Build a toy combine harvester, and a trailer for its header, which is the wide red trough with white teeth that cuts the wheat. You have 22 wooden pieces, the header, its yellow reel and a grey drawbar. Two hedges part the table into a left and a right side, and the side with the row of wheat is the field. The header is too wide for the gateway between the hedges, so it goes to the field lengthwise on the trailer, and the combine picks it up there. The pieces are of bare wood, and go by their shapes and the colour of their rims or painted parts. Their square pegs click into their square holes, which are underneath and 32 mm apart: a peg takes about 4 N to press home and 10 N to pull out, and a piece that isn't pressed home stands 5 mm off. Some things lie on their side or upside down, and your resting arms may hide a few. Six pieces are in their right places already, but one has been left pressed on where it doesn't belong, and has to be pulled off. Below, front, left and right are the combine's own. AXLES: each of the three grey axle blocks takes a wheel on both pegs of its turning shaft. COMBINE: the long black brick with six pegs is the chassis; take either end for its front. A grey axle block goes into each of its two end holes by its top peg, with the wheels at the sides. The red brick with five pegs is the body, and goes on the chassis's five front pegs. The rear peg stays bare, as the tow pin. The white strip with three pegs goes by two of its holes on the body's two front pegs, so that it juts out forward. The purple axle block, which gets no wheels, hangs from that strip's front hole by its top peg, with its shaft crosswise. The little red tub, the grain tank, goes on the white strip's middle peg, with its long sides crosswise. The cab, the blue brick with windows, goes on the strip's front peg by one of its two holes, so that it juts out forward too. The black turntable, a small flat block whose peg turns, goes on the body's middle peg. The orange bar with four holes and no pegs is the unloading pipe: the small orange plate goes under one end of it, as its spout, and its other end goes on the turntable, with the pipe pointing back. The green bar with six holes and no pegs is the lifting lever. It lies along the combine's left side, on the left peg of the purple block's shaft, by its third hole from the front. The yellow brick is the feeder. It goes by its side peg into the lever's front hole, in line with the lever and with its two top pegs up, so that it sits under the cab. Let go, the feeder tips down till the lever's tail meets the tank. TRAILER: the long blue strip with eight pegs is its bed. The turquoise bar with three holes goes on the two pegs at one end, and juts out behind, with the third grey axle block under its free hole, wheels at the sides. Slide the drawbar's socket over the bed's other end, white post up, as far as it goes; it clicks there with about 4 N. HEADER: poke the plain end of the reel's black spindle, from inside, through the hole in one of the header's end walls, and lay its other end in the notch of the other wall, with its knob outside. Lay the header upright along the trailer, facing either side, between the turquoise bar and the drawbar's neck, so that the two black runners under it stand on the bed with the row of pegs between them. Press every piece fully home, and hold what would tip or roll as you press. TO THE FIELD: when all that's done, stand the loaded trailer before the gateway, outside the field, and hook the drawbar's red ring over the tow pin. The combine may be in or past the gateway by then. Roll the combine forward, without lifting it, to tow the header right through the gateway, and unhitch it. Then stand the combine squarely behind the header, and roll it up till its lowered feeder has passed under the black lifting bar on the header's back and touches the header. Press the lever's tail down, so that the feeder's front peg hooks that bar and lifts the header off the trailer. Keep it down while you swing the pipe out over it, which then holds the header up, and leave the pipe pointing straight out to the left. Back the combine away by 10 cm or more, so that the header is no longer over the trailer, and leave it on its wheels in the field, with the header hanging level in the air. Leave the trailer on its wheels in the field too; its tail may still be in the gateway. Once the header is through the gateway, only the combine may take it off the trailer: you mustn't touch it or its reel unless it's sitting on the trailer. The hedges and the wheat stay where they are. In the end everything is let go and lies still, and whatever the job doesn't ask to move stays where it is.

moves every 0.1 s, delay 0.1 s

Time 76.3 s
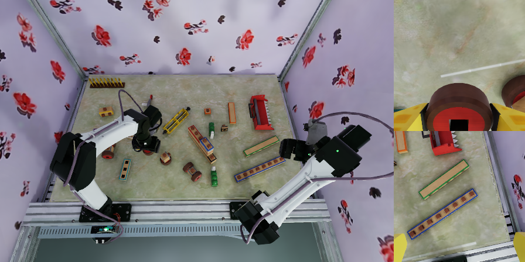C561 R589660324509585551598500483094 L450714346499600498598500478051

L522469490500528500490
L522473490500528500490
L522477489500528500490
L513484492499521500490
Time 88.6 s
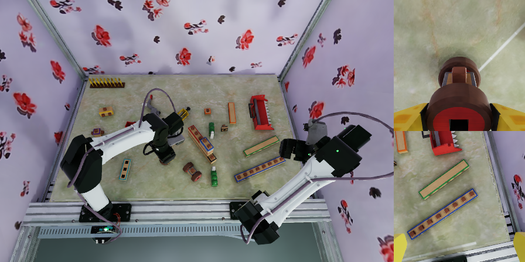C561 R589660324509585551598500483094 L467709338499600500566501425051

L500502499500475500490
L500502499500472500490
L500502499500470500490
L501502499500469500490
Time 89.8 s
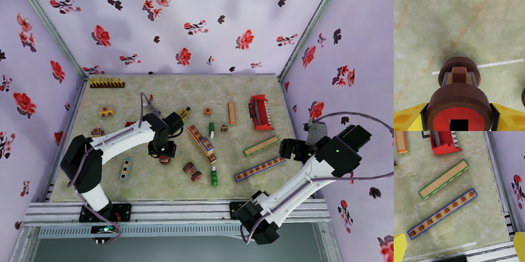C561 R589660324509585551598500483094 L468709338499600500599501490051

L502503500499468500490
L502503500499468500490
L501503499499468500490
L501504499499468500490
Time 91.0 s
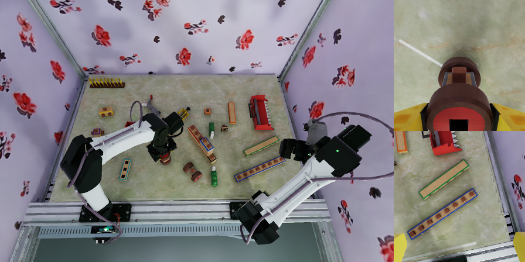C561 R589660324509585551598500483094 L468709338499600499580501560051

L501511499498495500490
L500511498498496500490
L499511498498497500490
L499511498498497500490
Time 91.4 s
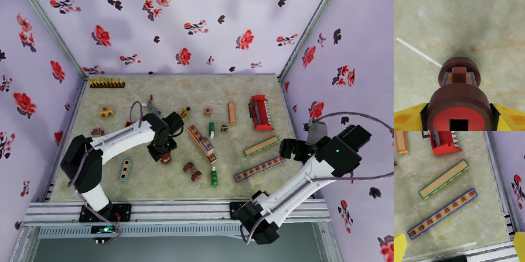C561 R589660324509585551598500483094 L469709339500600500578500563051

L499511498498497500490
L500511497498497500490
L500511497498497500490
L499511497498497500490
L499511498498497500490
L499511497498497500490
L499511497498497500490
L499511497498497500490
L499508498
L499505498499499500490
L500501499
L500499500500501500490
L500499500500500500518
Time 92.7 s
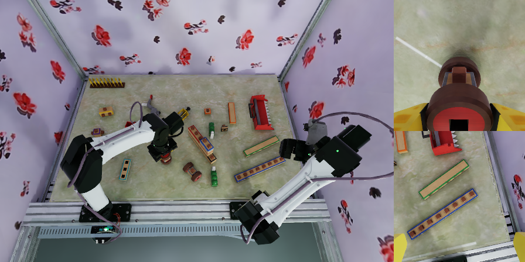C561 R589660324509585551598500483094 L469709339500600500578500563051

L500499500500500500518
L499499500500500500516
hold
hold
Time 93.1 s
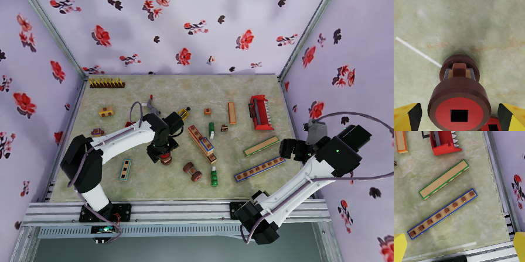C561 R589660324509585551598500483094 L469709339500600500578500563068

hold
L499491500
L499483499
L499475499498501500500
L498471498496501499500
L493479496488502498510
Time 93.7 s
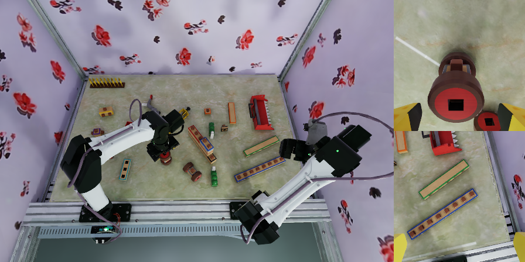C561 R589660324509585551598500483094 L470705340501600500578499563068

L489491493481504496510
L486501494475504494506
L488507493472504492500
L492506492472505489500
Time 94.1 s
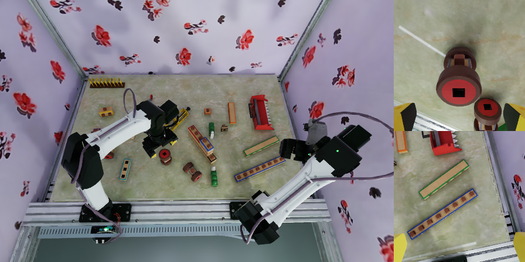C561 R589660324509585551598500483094 L466702341506598484578505562078

L496501492473504486500
L498498494475503483500
L498496495476501481500
L499495496478500481500
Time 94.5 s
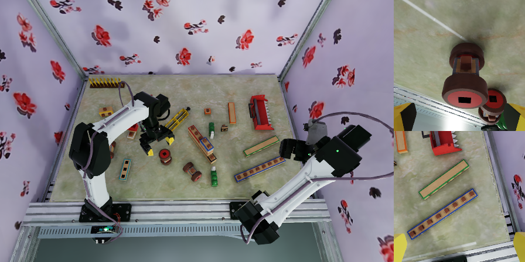C561 R589660324509585551598500483094 L464703343517592465580507560078

L500494497480499481500
L502494497483498482500
L502494497484497483500
L502495498484496482500
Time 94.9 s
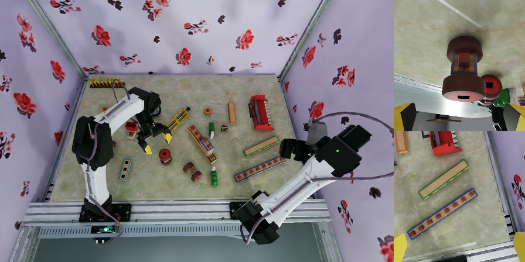C561 R589660324509585551598500483094 L463703344533582453579503561078

L503495497487497487500
L503496496490498491500
L504495494493499494500
L503495495494499496500
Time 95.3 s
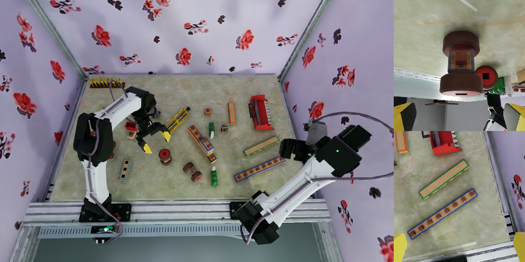C561 R589660324509585551598500483094 L463703345542574448578499562078

L502496495494499497500
L501496495494499498500
L501496495494499498500
L501497495494499498500
L501497495494499498500
L501497495494499498500
L501497495494499498500
L500497495494499499500
L500497495494499499500
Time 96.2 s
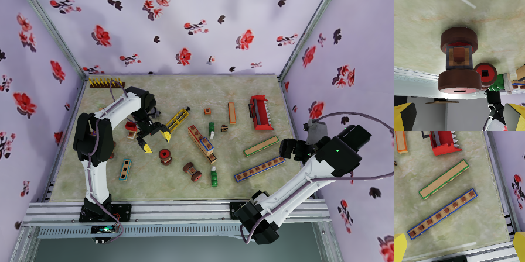C561 R589660324509585551598500483094 L464702345543573447579498562078

L500498496495499499500
L500499497495499499500
L500499498496499499500
L500499498496499499500
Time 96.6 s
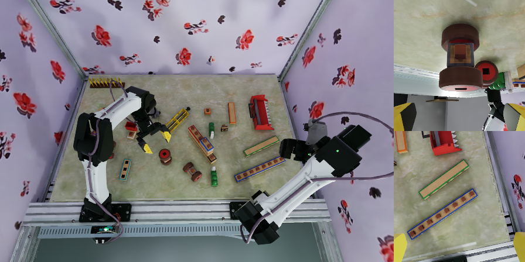C561 R589660324509585551598500483094 L464702345543573446579499562078

L500499498496499499500
L500499498496499499500
L500499498496499499500
L500499497496499499500
L500499497496499499500
L499499497496499500500
L499499497496499500500
L499499497496499500500
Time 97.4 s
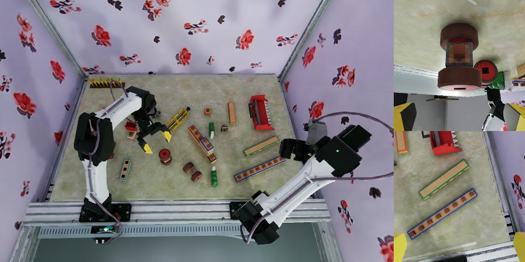C561 R589660324509585551598500483094 L464702345544572446579499562078

L499499497497499500500
L499498497497499500500
L499498497497499500500
L502505495497498500500
L505512492497498499500
L507517489497498499500
L509520489498498500500
L510517492
L510512495
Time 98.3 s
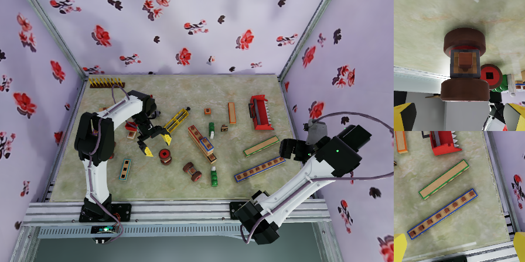C561 R589660324509585551598500483094 L464706342544570444578501563078

L509509495
L508508494
L508509492
L508507492
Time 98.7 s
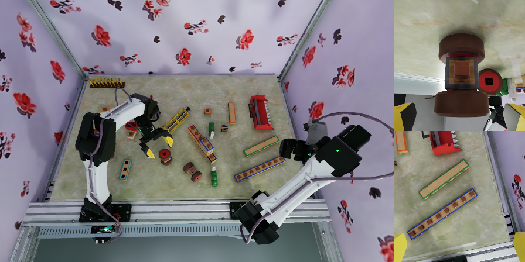C561 R589660324509585551598500483094 L466709341544570445578500563078

L508506493
L507506494
L506504494
L505502495
